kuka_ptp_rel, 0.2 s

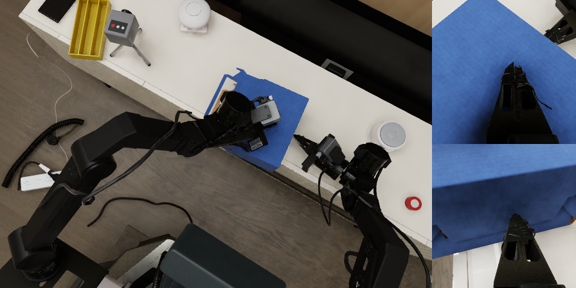R joints 13 136 -106 -15 56 -40, 527 -53 56, 20 95 -23, 98 -21 1, 0. L joints -33 119 -85 -24 -2 20, 512 16 111, 63 -57 -54, -67 -74 0, 0. Camera 277 43 869, 15 9 -98, 51 -86 0

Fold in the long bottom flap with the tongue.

R: PTP_REL {A1 1.21, A2 0.21, A3 0.45, A4 -3.44, A5 -0.15, A6 2.58}
L: PTP_REL {A1 -0.01, A2 -0.08, A3 -0.06, A4 0.23, A5 0.45, A6 -0.26}
